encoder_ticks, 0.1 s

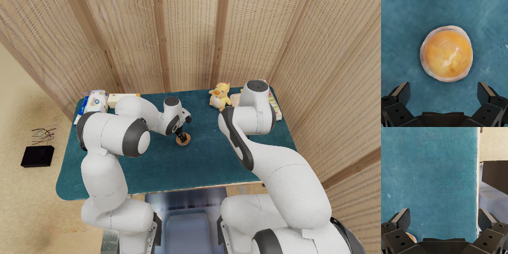R joints 1 -41 1 -154 0 113 45, 332 -241 318, 1 0 -100, -100 -2 -1, 85. L joints -9 18 -12 -135 6 153 -22, 473 60 70, -1 -2 -100, -74 -67 2, 84. Camera -150 -21 1160, 53 0 -85, -2 -100 -1
2056,1585,2057,300,2050,3337,2562,85,1947,2251,1911,508,2111,3785,1796,84

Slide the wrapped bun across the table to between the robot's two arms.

2056,1585,2057,300,2050,3337,2562,85,1962,2128,1896,475,2079,3699,1839,85
